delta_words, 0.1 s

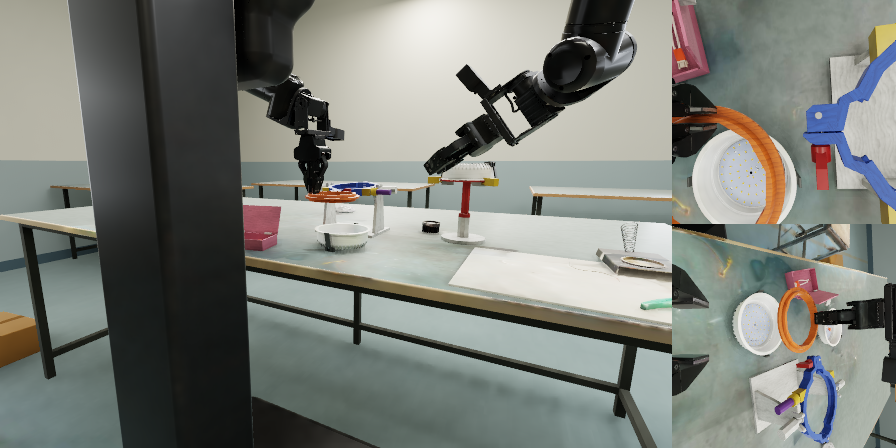R 216 7 735, -65 57 50, 62 0 79, 39. L -62 66 907, 0 100 1, 84 1 -54, 7. Camera 212, 0 18 98, 100 0 0

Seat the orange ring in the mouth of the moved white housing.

R right 0 tipaway 0 open 1 L right 19 down 14 near 11 ccw 3 close 7
